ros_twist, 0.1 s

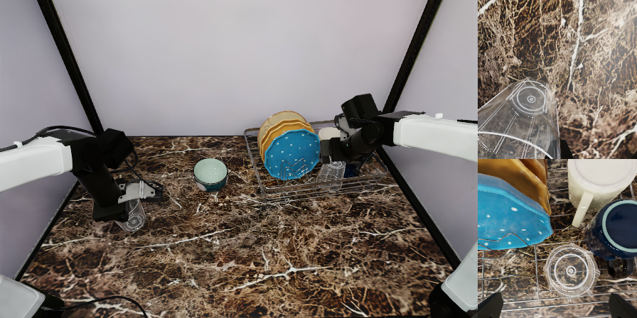R 421 -278 158, 57 7 -82, 6 -100 -4, 92. L 234 302 123, 9 -6 -99, -96 -26 -7, 5. Camera -179 20 667, 76 -1 -65, -1 -100 0

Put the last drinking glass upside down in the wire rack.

right_twist: {linear: {x: -0.043, y: 0.048, z: 0.055}, angular: {x: 0.32, y: -0.05, z: 0.00}}
right_gripper: {position: 0.092}
left_twist: {linear: {x: 0.020, y: -0.058, z: 0.029}, angular: {x: -0.30, y: -0.15, z: 0.03}}
left_gripper: {position: 0.000}
